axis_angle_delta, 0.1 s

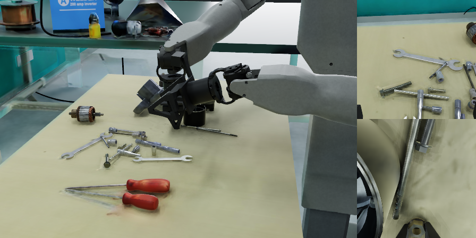R 470 19 13, -7 -2 -100, -14 99 -1, 14. L 450 239 167, 94 -3 -35, -2 -100 2, 89. Camera 134 1175 536, 25 -89 -39, -96 -27 0

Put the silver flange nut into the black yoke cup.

right position: 0.1 0.4 2.4; rotation: 0.94 0.34 0.05 0.6; gripper: 0.8
